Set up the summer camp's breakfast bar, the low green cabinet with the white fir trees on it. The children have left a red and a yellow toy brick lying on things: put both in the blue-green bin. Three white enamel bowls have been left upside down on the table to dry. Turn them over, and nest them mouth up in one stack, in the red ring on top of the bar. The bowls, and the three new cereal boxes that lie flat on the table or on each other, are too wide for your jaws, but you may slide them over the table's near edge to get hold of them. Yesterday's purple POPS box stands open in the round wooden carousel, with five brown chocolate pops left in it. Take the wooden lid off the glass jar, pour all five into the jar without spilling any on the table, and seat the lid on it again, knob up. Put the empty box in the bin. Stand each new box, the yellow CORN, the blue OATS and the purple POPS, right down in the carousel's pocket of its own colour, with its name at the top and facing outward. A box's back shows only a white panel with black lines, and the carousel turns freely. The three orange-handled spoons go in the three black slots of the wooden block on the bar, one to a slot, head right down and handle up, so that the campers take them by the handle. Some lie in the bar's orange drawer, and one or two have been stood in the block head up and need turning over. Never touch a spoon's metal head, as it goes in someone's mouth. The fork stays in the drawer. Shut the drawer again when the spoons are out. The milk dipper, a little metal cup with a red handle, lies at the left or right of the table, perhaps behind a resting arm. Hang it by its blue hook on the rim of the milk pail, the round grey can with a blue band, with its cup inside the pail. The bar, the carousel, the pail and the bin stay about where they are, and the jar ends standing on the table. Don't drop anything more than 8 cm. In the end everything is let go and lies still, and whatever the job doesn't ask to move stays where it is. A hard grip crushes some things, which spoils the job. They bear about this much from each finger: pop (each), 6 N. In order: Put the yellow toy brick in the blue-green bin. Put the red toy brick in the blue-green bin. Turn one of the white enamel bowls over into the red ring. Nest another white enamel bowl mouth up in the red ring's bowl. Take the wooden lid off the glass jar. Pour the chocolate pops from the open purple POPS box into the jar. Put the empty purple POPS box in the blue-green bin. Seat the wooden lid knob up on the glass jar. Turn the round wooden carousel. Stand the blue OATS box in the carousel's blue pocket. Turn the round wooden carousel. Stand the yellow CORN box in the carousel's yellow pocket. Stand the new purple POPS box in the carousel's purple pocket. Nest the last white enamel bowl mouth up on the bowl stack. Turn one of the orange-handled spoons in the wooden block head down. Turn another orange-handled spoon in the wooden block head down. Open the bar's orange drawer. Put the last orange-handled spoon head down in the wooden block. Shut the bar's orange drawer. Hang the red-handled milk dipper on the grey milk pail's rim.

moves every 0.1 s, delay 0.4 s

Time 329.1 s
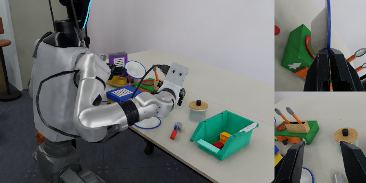C524 R531588463534513593589527464040e476584399 L493604547586511549530410467002e413611504

L515509498489500494498
L510503498496500496498
L507496498500501496498
L506491497502501497498e507500497
L506490497502501497498e507501497
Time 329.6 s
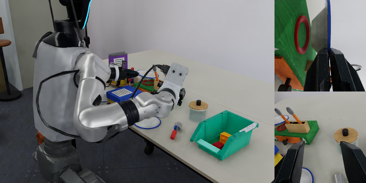C524 R531588463534513593589527464040e476584399 L503610547589517543515401507002e425613504

L505490498502501497498
L504490499503501498498
L504492498
L502494499
L502496499
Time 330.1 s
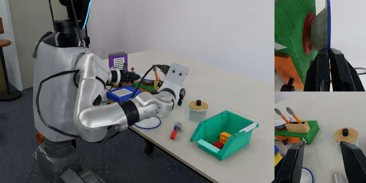C524 R531588463534513593589527464040e476584399 L504611547589516543513401509002e426613502

L501498499
hold
hold
hold
hold
